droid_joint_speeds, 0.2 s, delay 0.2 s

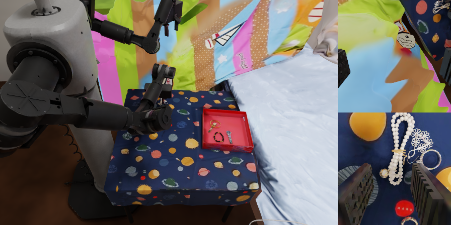R joints -45 114 23 -55 36 78 -11, 367 186 31, 6 28 -96, 98 -20 0, 32. L joints 16 108 63 85 -121 142 87, 457 395 359, 0 2 -100, -69 -72 -2, 80. Camera 323 -766 866, 7 71 -70, 99 -10 0

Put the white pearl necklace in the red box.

[0.00, 0.00, 0.00, 0.01, 0.00, -0.01, -0.01, 0.60, 0.00, 0.00, 0.00, 0.00, 0.00, 0.00, 0.00, 0.00]
